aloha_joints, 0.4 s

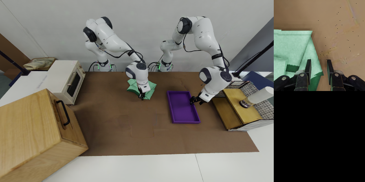R joints 17 32 25 -101 -16 137 -14, 540 65 17, 12 11 -99, 90 -44 6, 30. L joints 7 22 0 -105 -2 125 12, 627 502 58, 0 -1 -100, -1 -100 1, 80. Camera 1017 -31 799, -58 4 -82, 2 100 4
[0.119, 0.379, -0.008, -1.834, -0.029, 2.178, 0.205, 0.90, 0.288, 0.557, 0.428, -1.757, -0.274, 2.384, -0.247, 0.34]

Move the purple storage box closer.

[0.119, 0.378, -0.006, -1.839, -0.022, 2.185, 0.209, 0.90, 0.293, 0.552, 0.422, -1.782, -0.281, 2.397, -0.230, 0.34]
